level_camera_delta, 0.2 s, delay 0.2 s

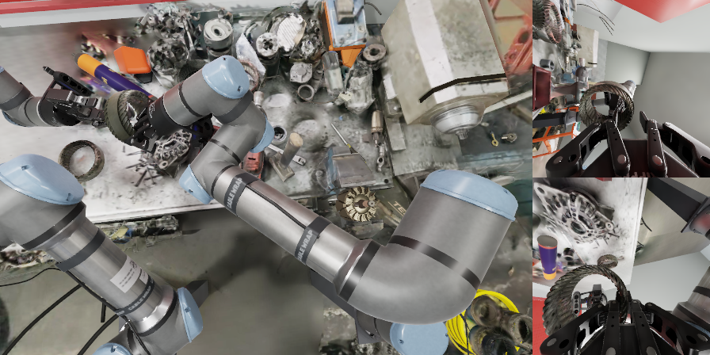R -285 634 226, -79 59 -17, 4 -22 -97, 16. L -348 615 289, 91 -39 -13, -37 -92 14, 48. Camera 922, 4 98 21, 100 -5 0

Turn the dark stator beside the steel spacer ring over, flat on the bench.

R500499500500500500484 L534486494501500500499
